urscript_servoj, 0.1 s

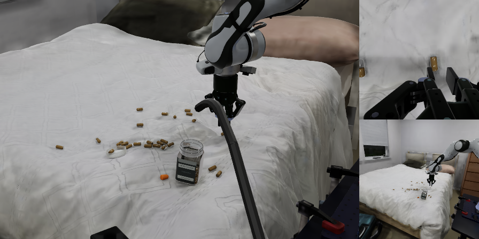R joints -27 49 2 -94 -4 143 -113, 619 -281 73, 0 -1 -100, -100 0 0, 24. Camera -73 971 687, 52 -76 -39, -82 -57 0
servoj([-0.4635, 0.8489, 0.0429, -1.6322, -0.0759, 2.4903, -1.9757])
rq_move(185)

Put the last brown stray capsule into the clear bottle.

servoj([-0.4713, 0.8600, 0.0527, -1.6151, -0.0701, 2.4736, -1.9895])
rq_move(186)
